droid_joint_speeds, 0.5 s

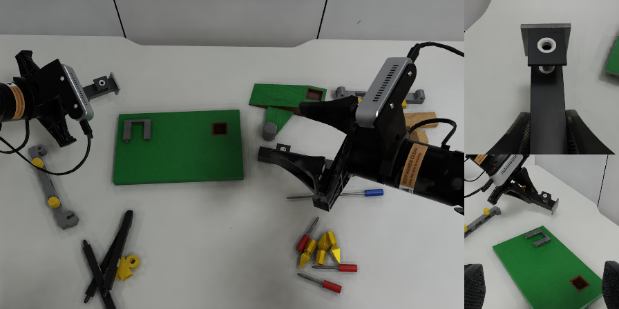R joints 7 83 -29 -72 -53 38, 290 -91 230, 47 84 -29, 87 -49 -1, 72. L joints 8 117 -58 87 -29 -21, 454 259 75, 58 -38 -72, -79 -45 -40, 20. Camera 11 -14 700, 47 0 -89, 1 -100 0

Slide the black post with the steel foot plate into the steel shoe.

[0.00, 0.00, 0.00, 0.00, 0.00, 0.00, 0.28, -0.36, -0.30, 0.25, -0.06, 0.48, 0.80, 0.92]
